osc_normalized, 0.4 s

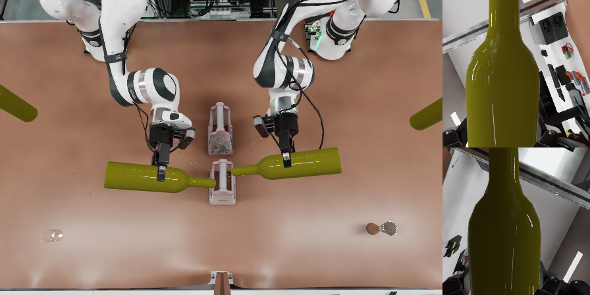R 690 -177 293, 100 0 2, -2 41 91, 77. L 651 215 288, 100 -1 2, 2 39 -92, 77. Camera 832 8 1061, -31 0 -95, 1 100 0

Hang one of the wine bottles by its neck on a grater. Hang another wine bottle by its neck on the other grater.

[0.000, 0.000, 0.000, 0.000, 0.000, 0.000, 0.19, 0.000, -0.002, 0.003, 0.000, 0.000, 0.000, 0.19]
